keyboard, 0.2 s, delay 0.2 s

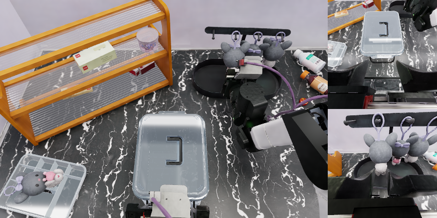R 183 617 538, 3 1 100, 100 5 -3, 32. L -18 544 120, 4 43 90, 100 1 -5, 87. Camera 705, -5 83 56, 100 6 0

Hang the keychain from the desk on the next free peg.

R> f2 w4 x2 L> a17 r11 w14 k1 q3 l2
